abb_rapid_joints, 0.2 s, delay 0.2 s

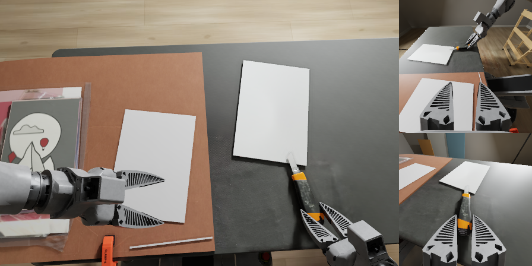R joints -95 -66 5 -122 74 -54 -11, 281 -288 17, 63 24 -74, 35 -94 0, 43. L joints 16 59 68 -93 -35 27 -69, 288 95 134, 2 -66 -75, -100 -4 0, 79. Base. Camera 230 13 785, 31 -1 -95, 2 -100 2
T_ROB_R: MoveAbsJ [-95.2,-65.7,5.1,-121.8,74.3,-54.4,-10.7], vmax, fine, tool0;
T_ROB_R: g_MoveTo 43.4;
T_ROB_L: MoveAbsJ [16.1,59.0,68.0,-92.9,-34.8,27.1,-69.1], vmax, fine, tool0;
T_ROB_L: g_MoveTo 78.8;
Set_base [0.0,0.0,0.0];

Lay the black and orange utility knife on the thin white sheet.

T_ROB_R: MoveAbsJ [-92.0,-68.6,7.4,-123.7,77.7,-58.7,-8.0], vmax, fine, tool0;
T_ROB_R: g_MoveTo 0.0;
T_ROB_L: g_MoveTo 79.8;
Set_base [-0.1,0.0,0.0];
